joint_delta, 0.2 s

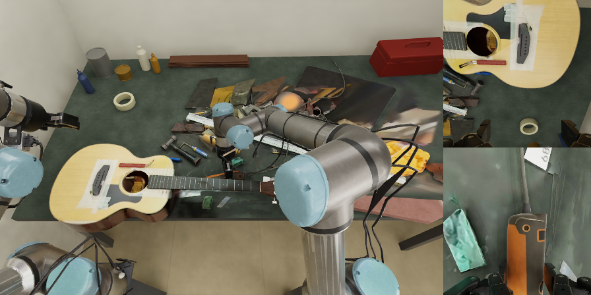R joints 116 -61 95 -104 -83 -73, 405 -18 27, -37 -5 -93, -92 -13 37, 49. L joints 72 -126 113 -103 -82 -17, 373 456 405, 46 0 -89, -1 100 0, 88. Camera -81 -16 954, 56 2 -83, 0 -100 -2

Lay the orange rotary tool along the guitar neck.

R500500500501500500515 L465512503520527377459
